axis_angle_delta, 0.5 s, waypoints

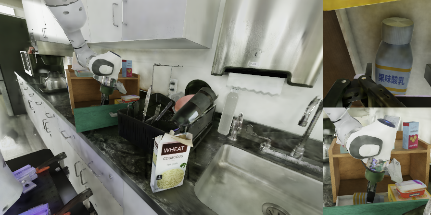R 472 273 51, -11 27 -96, -41 -89 -21, 74. Camera 91 -488 352, 75 58 -32, 63 -77 9

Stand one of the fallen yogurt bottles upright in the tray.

position: 1.2 0.5 -0.5; rotation: 0.38 -0.92 0.07 1.1; gripper: 7.4
